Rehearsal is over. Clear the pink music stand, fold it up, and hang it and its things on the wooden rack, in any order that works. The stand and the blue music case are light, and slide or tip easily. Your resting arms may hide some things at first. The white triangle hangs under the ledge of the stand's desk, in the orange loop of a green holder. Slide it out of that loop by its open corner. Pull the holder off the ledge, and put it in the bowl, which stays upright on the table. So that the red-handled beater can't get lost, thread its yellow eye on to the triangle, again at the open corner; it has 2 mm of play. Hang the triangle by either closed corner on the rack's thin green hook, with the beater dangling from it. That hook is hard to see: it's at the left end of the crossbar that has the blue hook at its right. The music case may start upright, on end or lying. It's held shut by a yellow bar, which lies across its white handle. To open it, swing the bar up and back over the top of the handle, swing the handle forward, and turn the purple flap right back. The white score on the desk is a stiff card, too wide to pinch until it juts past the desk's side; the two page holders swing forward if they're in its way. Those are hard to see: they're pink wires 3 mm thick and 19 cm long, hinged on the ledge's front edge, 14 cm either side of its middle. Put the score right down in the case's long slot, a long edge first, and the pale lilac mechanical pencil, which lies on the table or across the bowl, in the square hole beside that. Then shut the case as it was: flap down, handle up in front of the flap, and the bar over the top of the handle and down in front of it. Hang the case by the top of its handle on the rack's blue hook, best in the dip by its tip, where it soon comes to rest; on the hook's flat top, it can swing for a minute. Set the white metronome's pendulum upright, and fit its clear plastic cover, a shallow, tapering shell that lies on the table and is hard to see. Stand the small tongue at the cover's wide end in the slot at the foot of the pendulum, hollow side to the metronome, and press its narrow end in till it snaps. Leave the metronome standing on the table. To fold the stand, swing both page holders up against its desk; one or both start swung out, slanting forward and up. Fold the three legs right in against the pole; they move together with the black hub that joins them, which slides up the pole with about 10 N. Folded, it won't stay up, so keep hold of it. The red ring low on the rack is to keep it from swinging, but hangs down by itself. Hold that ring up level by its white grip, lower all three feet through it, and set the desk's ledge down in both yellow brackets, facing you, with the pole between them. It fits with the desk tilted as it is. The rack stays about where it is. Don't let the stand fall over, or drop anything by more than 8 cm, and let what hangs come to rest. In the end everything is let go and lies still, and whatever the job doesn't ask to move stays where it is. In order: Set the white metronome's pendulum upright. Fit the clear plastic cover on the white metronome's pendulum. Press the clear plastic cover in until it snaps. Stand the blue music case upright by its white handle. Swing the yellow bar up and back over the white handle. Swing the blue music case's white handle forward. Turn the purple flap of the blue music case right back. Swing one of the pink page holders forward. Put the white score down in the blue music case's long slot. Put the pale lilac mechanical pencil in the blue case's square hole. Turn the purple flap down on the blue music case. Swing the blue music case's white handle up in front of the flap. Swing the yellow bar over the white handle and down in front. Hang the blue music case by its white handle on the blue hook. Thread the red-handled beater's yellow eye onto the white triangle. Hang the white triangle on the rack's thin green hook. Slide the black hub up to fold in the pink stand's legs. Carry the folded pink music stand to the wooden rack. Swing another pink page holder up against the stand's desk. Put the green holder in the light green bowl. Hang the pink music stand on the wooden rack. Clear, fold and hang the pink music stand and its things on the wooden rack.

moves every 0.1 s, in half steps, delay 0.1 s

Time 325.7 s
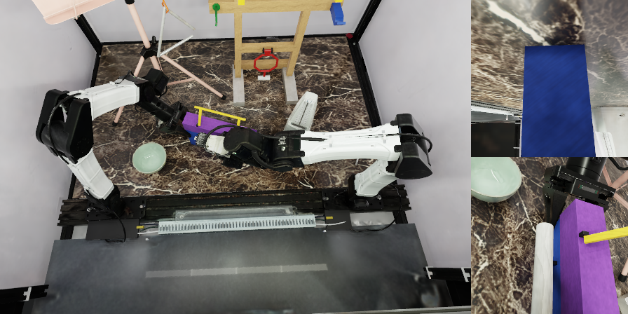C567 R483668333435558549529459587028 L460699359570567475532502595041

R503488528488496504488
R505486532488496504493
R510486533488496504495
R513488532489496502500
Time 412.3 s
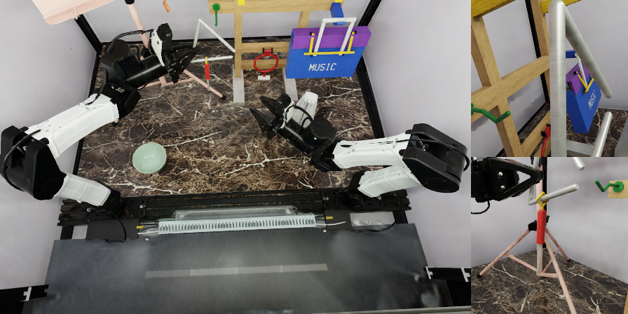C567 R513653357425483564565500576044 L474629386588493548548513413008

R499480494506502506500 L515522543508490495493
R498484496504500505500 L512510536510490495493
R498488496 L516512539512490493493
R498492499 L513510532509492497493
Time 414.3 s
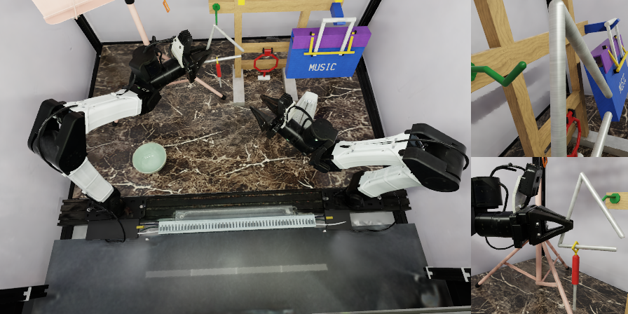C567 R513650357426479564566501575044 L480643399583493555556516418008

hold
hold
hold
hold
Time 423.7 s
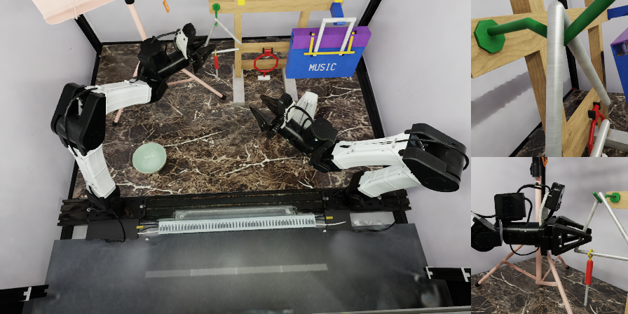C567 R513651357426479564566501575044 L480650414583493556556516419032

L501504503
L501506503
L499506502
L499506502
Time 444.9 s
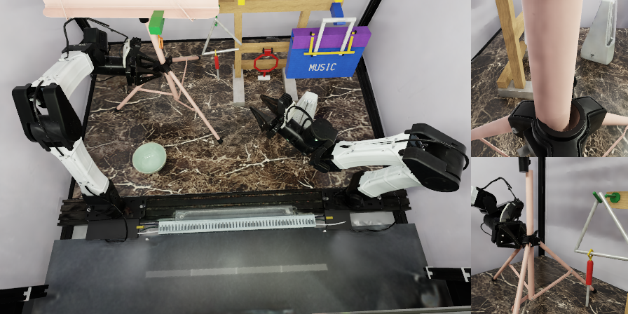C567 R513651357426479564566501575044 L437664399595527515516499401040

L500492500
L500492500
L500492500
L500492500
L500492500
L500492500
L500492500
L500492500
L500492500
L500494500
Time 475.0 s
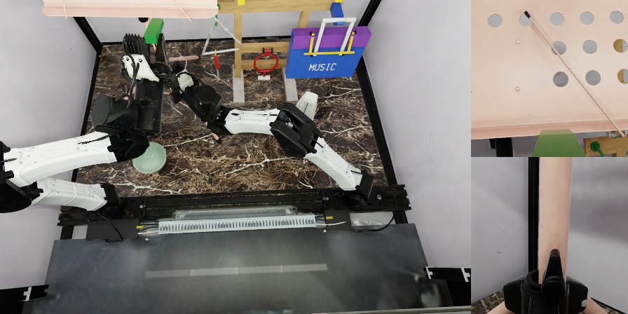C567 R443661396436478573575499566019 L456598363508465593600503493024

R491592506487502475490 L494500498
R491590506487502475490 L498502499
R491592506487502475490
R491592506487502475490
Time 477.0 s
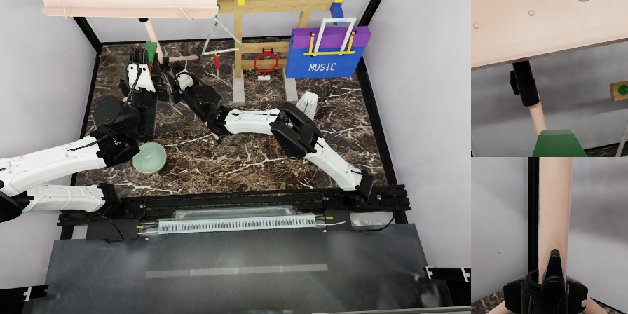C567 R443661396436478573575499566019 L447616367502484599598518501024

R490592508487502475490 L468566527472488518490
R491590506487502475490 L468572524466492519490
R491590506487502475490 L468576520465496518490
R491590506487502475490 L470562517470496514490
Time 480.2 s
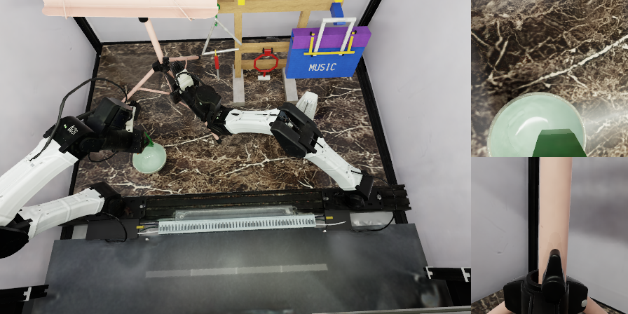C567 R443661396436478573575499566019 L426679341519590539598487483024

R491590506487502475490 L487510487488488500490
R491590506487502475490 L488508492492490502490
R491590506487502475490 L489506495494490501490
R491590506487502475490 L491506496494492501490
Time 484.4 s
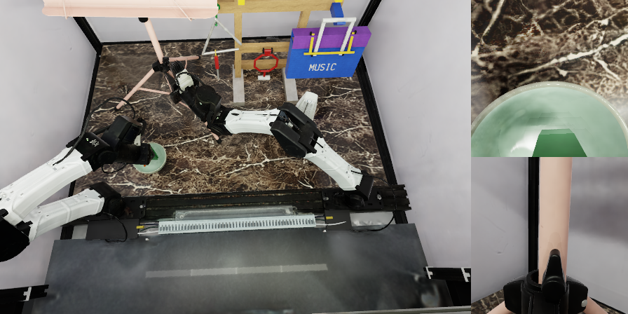C567 R443661396436478573575499566019 L424699338518592534598486489024

R491590506487502475490 L502522497
R491590506487502475490 L501516498
R491590506487502475490 L502514497
R491592506487502475490 L500514496
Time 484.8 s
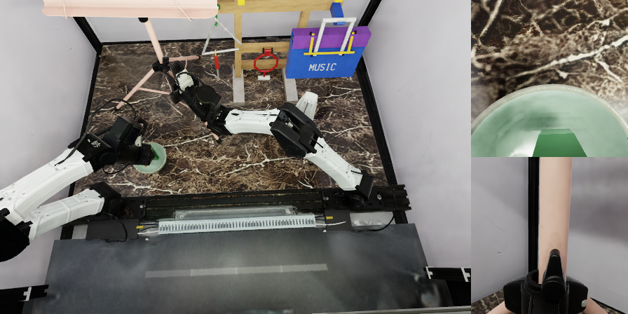C567 R443661396436478573575499566019 L424700339518592535598485488024

R491592506487502475490 L499516494
R491592506487502475490 L499514494
R491592506487502475490 L500508496
R490592508487502475490
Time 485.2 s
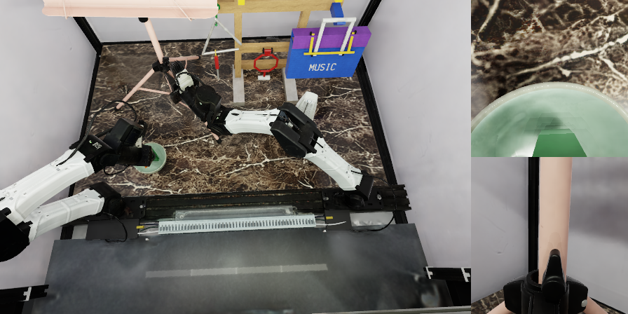C567 R443661396436478573575499566019 L424702338518592534598485489024

R491590506487502475490
R491590506487502475490
R491592506487502475490
R491592506487502475490
R491592506487502475490 L498500499500500500517
R491590506487502475490 L498500499500500500517
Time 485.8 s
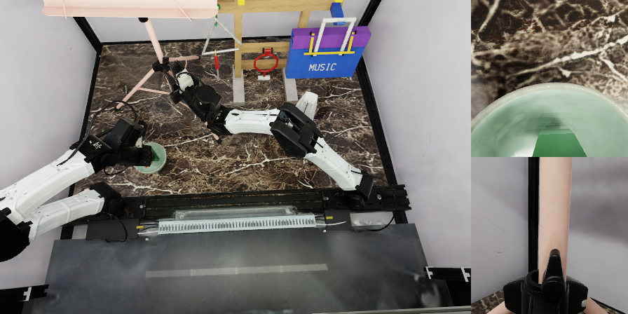C567 R443661396436478573575499566019 L424702338518592535598485489024

R491590506487502475490 L500500500500500500516
R491592506487502475490
R490592508487502475490
R491592506487502475490
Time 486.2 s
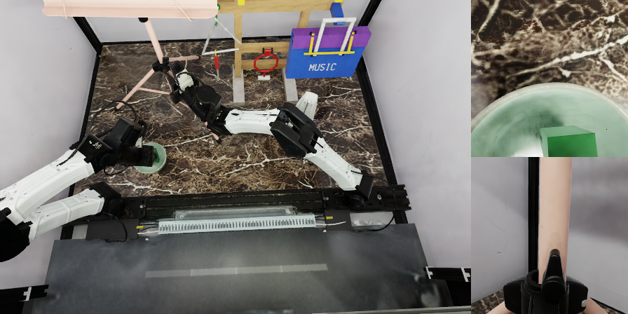C567 R443661396436478573575499566019 L424702338518592535598485489040

R491590506487502475490
R491590506487502475490
R491592506487502475490
R491592506487502475490
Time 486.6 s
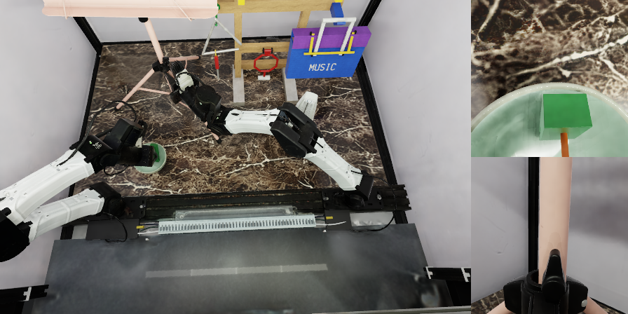C567 R443661396436478573575499566019 L424702338518592535598485489040

R491590506487502475490
R490590508487502475490
R491590506487502475490
R491592506487502475490
R491590506487502475490
R491590506487502475490 L496474495
R491592506487502475490 L495448490
R491590506487502475490 L493422486
R491590506487502475490 L494402487
R491590506487502475490 L494402491504508505500
R491590506487502475490 L492408495505514510500
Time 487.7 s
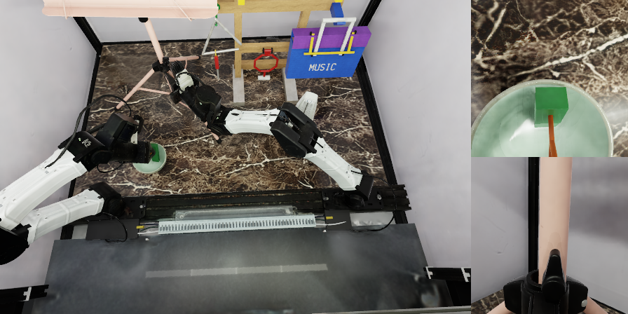C567 R443661396436478573575499566019 L424692338520591537598483488040

R490592508487502475490 L494418506514524516500
R490592508487502475490 L496422517520534520500
R491592506487502475490 L498428525528540523500
R491590506487502475490 L502426530531542525500
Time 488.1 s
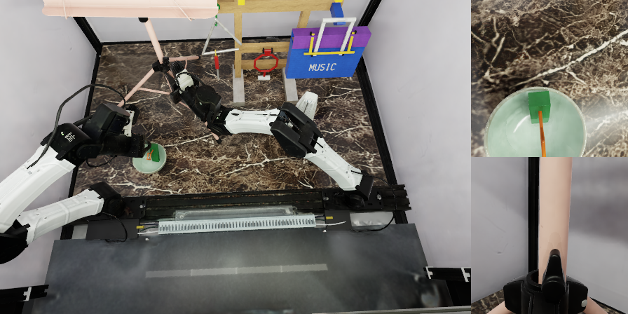C567 R443661396436478573575499566019 L425679339522588542597486478040

R491590506487502475490 L504422534535544527500
R491592506487502475490 L506418535536544528500
R491592506487502475490 L505416537539542528500
R490590508487502475490 L503416535541542529500
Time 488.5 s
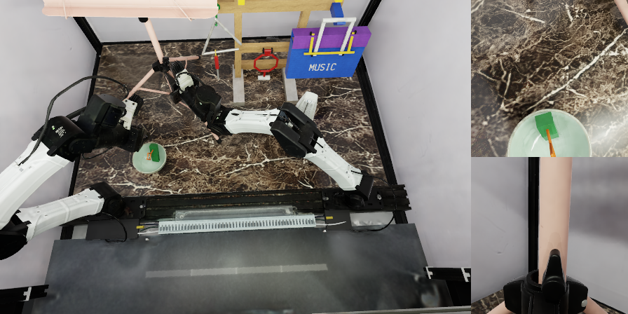C567 R443661396436478573575499566019 L427669344523584550591500459040

R491592506487502475490 L505414537540540530500
R491590506487502475490 L507408538543540530500
R491590506487502475490 L508404539544538531500
R491590506487502475490 L508404539544536531500
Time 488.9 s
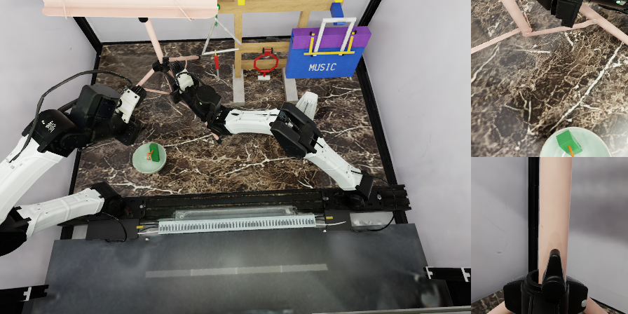C567 R443661396436478573575499566019 L429658348523578559581518445040

R491590506487502475490 L508402539544534531500
R491592506487502475490 L509396541547532530500
R491592506487502475490 L509396541549532531500
R491590506487502475490 L510394540548530533500
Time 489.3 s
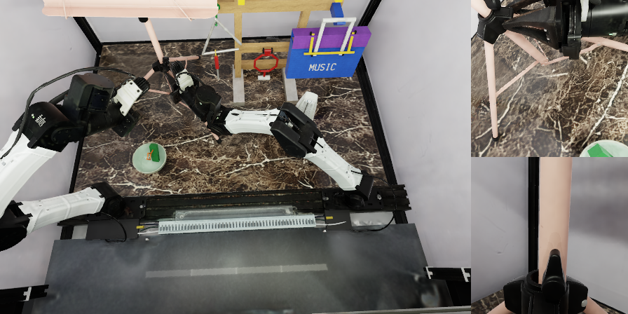C567 R443661396436478573575499566019 L431647353524570567568538437040

R491592506487502475490 L510392540548528533500
R490592508487502475490 L510390540549526534500
R491592506487502475490 L508390539548524536500
R491590506487502475490 L507388538550524537500
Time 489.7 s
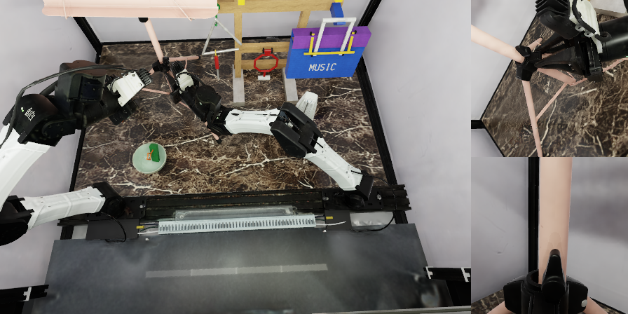C567 R443661396436478573575499566019 L433635357525560576552558437040

R491590506487502475490 L507384538550520537500
R490590508487502475490 L506384535550518537500
R491592506487502475490 L507382533549516539496
R491590506487502475490 L506380535549514539500
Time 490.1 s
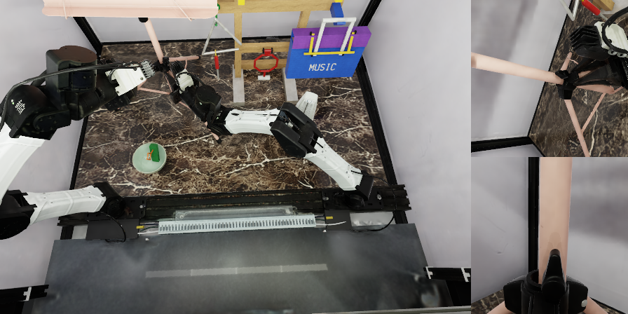C567 R443661396436478573575499566019 L435622362525549584534577445039

R491590506487502475490 L503380535549512539500
R491590506487502475490 L502380534549508541500
R491592506487502475490 L503380533549506541500
R491592506487502475490 L504378534549502541500
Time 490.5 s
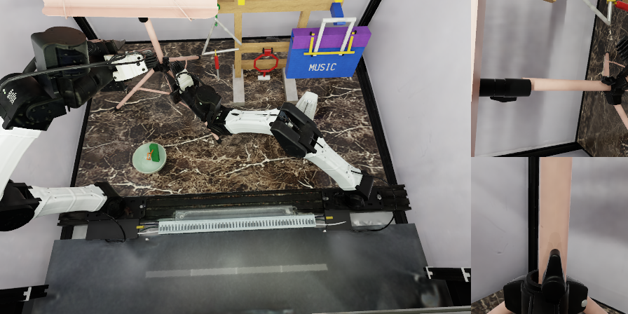C567 R443661396436478573575499566019 L437609366523537590515590459036

R491590506487502475490 L498406525538500529500
R491590506487502475490 L495432516527498517500
R491590506487502475490 L490456505518498509500
R490590508487502475490 L490464501512498503500
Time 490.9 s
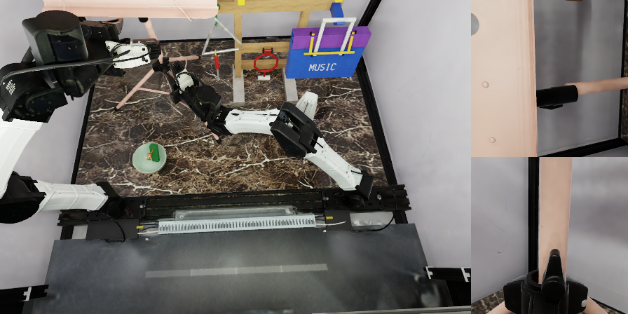C567 R443661396436478573575499566019 L439600370521527594500596472036

R491590506487502475490 L492464502512498500500
R491590506487502475490 L493466500511498498500
R491592506487502475490 L493470500509498497500
R491590506487502475490 L497482501507498497500
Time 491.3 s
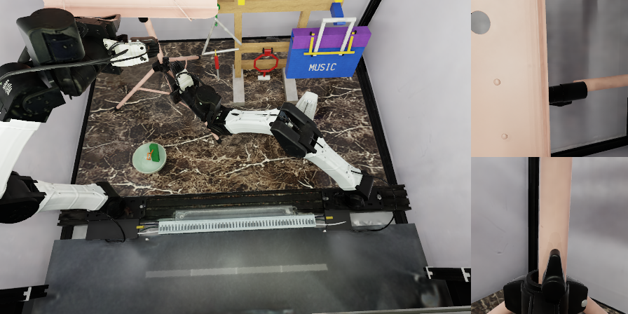C567 R443661396436478573575499566019 L438597370521524595498597475036

R491592506487502475490 L497490501
R491590506487502475490
R491590506487502475490
R491590506487502475490
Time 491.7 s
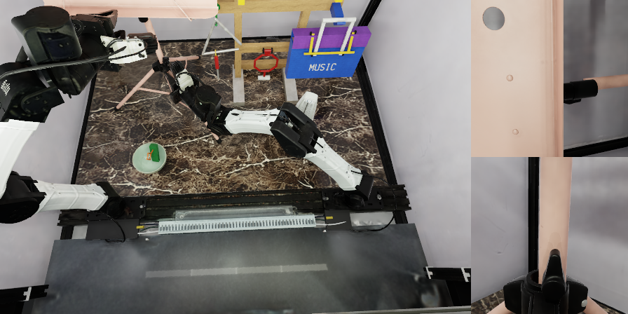C567 R443661396436478573575499566019 L438595370520522596499598478036

R490592508487502475490
R491590506487502475490
R491590506487502475490 L501504510
R491592506487502475490 L503508521
R491592506487502475490 L507510530
R491592506487502475490 L510514540
R491590506487502475490 L513520542
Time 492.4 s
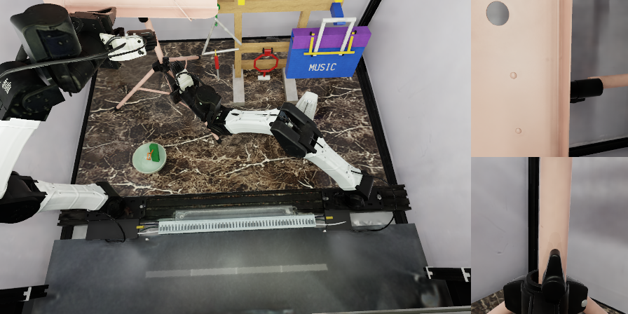C567 R443661396436478573575499566019 L437595372519521596500598479036

R491590506487502475490 L516520541
R491590506487502475490 L516520541
R491590506487502475490 L514522540
R490592508487502475490 L516522539
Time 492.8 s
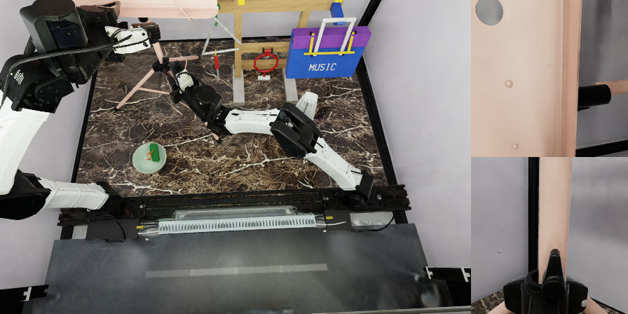C567 R443661396436478573575499566019 L438596378518521596501598479036

R491592506487502475490 L515522536
R491592506487502475490 L514522530
R491590506487502475490 L511520524
R490590508487502475490 L510520521
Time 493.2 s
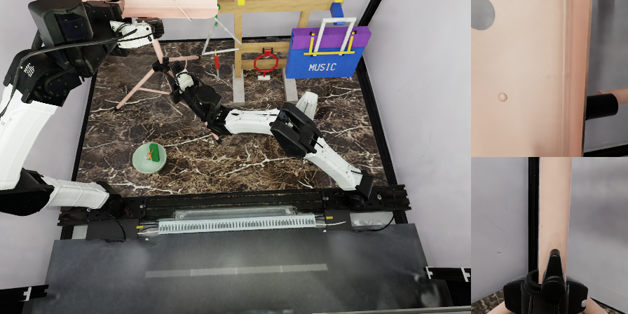C567 R443661396436478573575499566019 L439597382519521596501598479036

R491590506487502475490 L509520523
R491590506487502475490 L510522525
R491590506487502475490 L509522527495502504500
R490592508487502475490 L508522522495502504500
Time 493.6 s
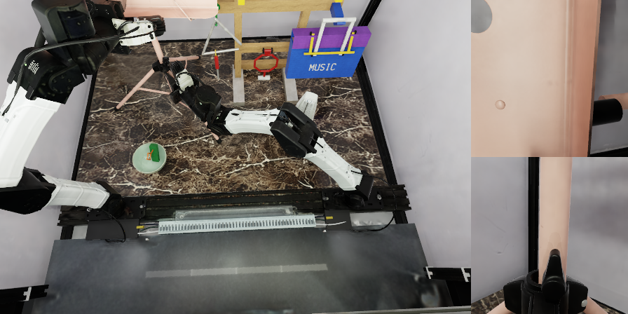C567 R443661396436478573575499566019 L440597384519520596501598479036

R491592506487502475490 L505516515
R491590506487502475490 L502510508
R490590508487502475490 L501506506
R491590506487502475490 L501508506
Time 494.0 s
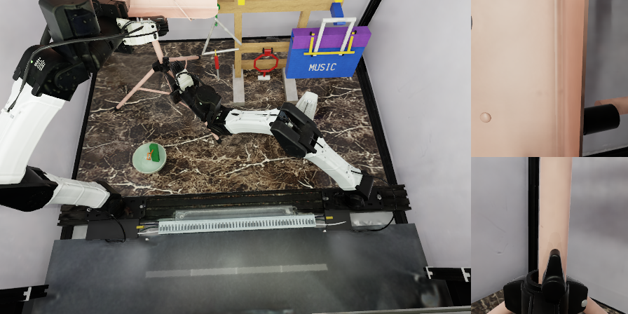C567 R443661396436478573575499566019 L441599385519522596499597478036

R491590506487502475490 L501506506
R490592508487502475490 L501506506
R491590506487502475490 L502506504
R491590506487502475490 L503506502
R491590506487502475490 L502504501
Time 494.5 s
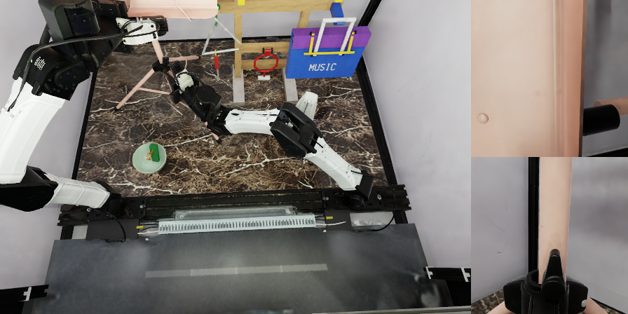C567 R443661396436478573575499566019 L441599386519522596499597477036

R490590508487502475490
R491590506487502475490
R491592506487502475490
R490590508487502475490 L500502500500500500464
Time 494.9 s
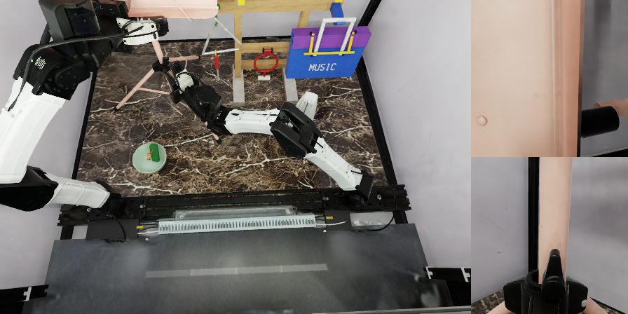C567 R443661396436478573575499566019 L441599386520522595499597477036

R491590506487502475490 L500504500500500500464
R491592506487502475490 L500502500500500500480
R488594504487500475490 L494494501
R488594504487500475490 L494494501
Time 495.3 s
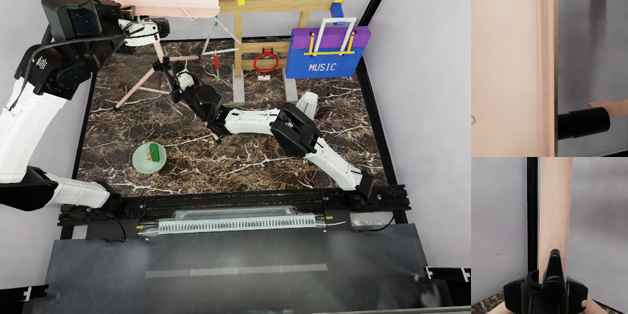C567 R443661396436477574575500566019 L442600386521524595499597476004

R488594504487500475490 L494494501
R488594507489500474490 L496494500
R488594504489500474490 L494494501
R488594504489500474490 L494494501
R488594504487500475490 L494494501
R488594504487500475490 L496494500
R488594504489500474490 L496494500
R488594504489500474490 L496494500
R488594504489500474490 L494494501
R491576503490500479490 L497498501501498503497
R493558500492500483490 L497504501
R497538498496500488490 L499508502498498503497
R499522494497498493490 L499512502497500505497
R500508493499498494490 L501516503494500506497
R503490492500498500490 L501520503494500506497
R505472489502498504490 L501524503493500507497
R506454487505498508490 L501528503490500508497
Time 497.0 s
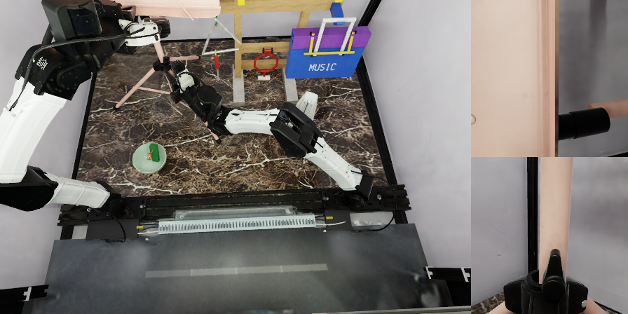C567 R443661396436477573575500566019 L442600386522524595499597476004

R508438484507496512490 L502532504489500510497
R511420483511496516490 L502536504488500511497
R513402480512496522490 L502540504486500510497
R515384476514496526490 L504544505485502512497
R518366476517496530490 L505548503482502512497
R520350473518494535490 L507552504481502514497
R520350473518494535490 L504552505481500514497
R520350473518494535490 L504552505481500514497
R520350473519494534490 L504552505481500514497
R520350473519494534490 L504552505481500514497
R520352473519494534490 L504552505481500514497
R522352474518496535490 L504552505481500514497
R522352474518496535490 L504552505481500514497
R522352474519496534490 L504552505481500514497
R520350473519494534490 L504552505481502514497
R520352473519494534490 L504552505481502514497
R520352473519494534490 L502552504481500514497
R522352474519496534490 L502552504481500514497
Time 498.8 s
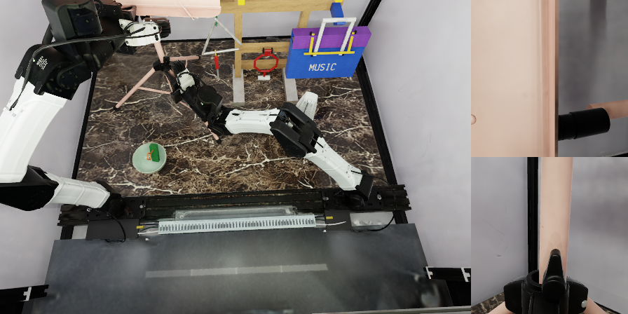C567 R443661396436476573575500566019 L442600386522524595499597476004

R522354474519496534490 L502552504482500512497
R500500500500500500490 L500500500500500500497
hold
R500496500
R499494497
R500482496502498504490 L500506500
R503470492506498506490 L502510501496500502497
R504456491506498509490 L502514501
R507446490507498512490 L502518501495500504497
R509434487507496514490 L502522501492500505497
R510422485510496518490 L502526501491500506497
R511410483511496519490 L502530501490500508497
R513398480512496522490 L503534502488500507497
R516386479514496526490 L503538502487500509497
R517374478516496527490 L503542502486500510497
R518362476517496530490 L503544502485500512497
R520352473519494534490 L503548502484502511497
R521352475517494532490 L503548502484502511497
R521352475517496532490 L503548502484502511497
R521352475517496532490 L503548502484502511497
R521352475517496532490 L503548502484502511497
R521352475517496532490 L503548502484502511497
R521352475517496532490 L503548502484500511497
R521352475517496532490 L503548502484500511497
R521352475517496532490 L503548502484500511497
R521352475519496534490 L503548502484500511497
R521352475517496532490 L503548502484500511497
R521352475517496532490 L503548502484502511497
R521354475517496532490 L503548502484500511497
R521354475517496532490 L503548502484500511497
R500500500500500500490 L500500500500500500497
hold
R500496500
R499494497
R500482496502498504490 L500506500
R503470492503498507490 L500510500496500502497
R504458491506498509490 L502514501
R505446489507498512490 L502518501495500504497
R508434488507496514490 L502520501492500505497
R510422485510496518490 L502524501491500506497
R511410483511496519490 L502528501491500506497
R514398483512496522490 L502532501490500508497
R516386479513496525490 L503536502487500509497
R517376478516496527490 L503540502486500510497
R518362476517496530490 L503544502486500510497
R521352475517496532490 L503548502485500512497
R521352475517496532490 L503548502484500511497
R519352474517496532490 L503548502484500511497
R521352475517496532490 L503548502485500512497
R521352475517496532490 L503548502485500512497
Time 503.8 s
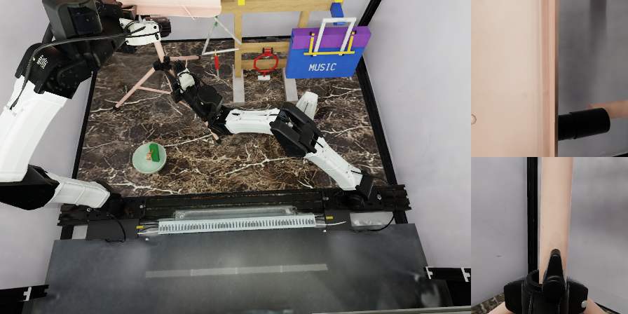C567 R443661396436476573575500566019 L443600386522524595499597476004

R521352475517496532490 L503548502484500511497
R521352475517496532490 L503548502485500512497
R521354475517496532490 L503548502484500511497
R521358475517496532490 L502548501484500511497
R521360475517496532490 L503548499484500511497
R523352472519494534490 L506552499484502511497
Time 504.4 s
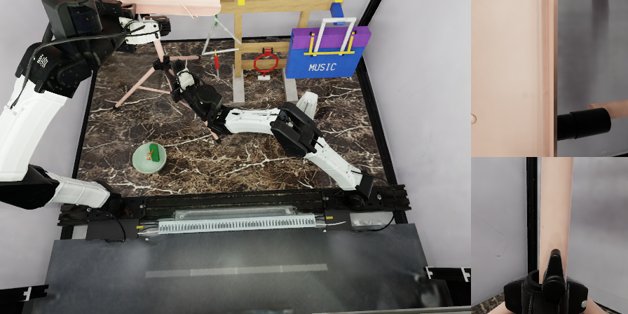C567 R443660397436477573575501566019 L442599387522523595499597476004

R525356473519496534490 L507552497482502512497
R523360475520496535490 L508556495481502511497
R526354474522496536490 L509564494480504513497
R526360474522496536490 L509564494477502514497
